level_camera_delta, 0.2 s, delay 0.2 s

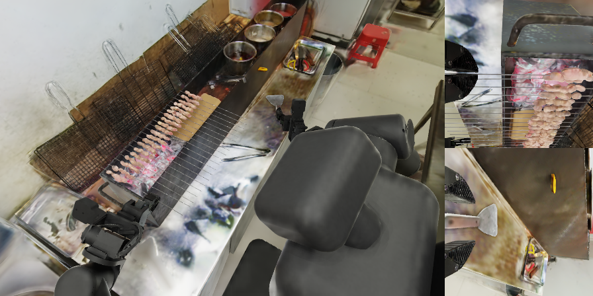R 299 907 839, 0 39 92, 100 -1 1, 50. L -207 743 318, 18 69 70, 35 -71 61, 3. Camera 1025, 0 82 57, 100 0 0

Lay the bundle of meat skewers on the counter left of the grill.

R500500500500500500501 L491490481497500503497
